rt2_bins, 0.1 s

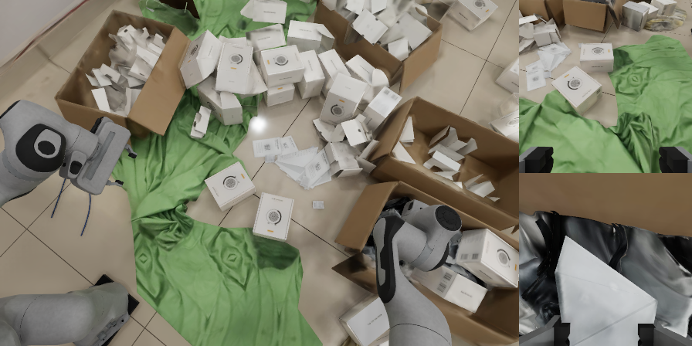R 765 -326 109, -1 0 -100, 99 12 -1, 43. L 403 484 340, 17 -55 -82, -95 -30 1, 78. Camera 386 12 1092, 28 18 -94, 56 -83 1

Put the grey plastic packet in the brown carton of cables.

0 128 128 126 128 128 128 122 128 128 128 128 128 128 1
